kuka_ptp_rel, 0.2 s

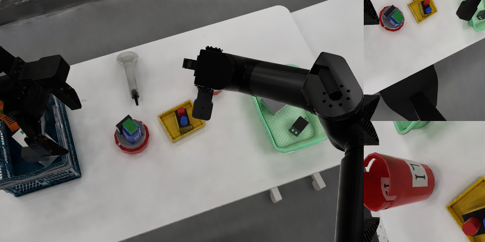R joints -87 -34 117 -69 32 -1 51, 624 -297 145, 42 -27 -87, 53 85 0, 101. L joints -94 37 -86 -82 27 23 -93, 471 99 378, -34 -35 -87, -88 44 17, 101. Camera 129 -21 1166, 34 -12 -93, -34 -94 0

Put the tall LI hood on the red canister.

R: PTP_REL {A1 0.85, A2 1.19, A3 0.16, A4 2.91, A5 -0.11, A6 -0.97, A7 -1.37}
R: GRIP(101.8)
L: GRIP(100.9)
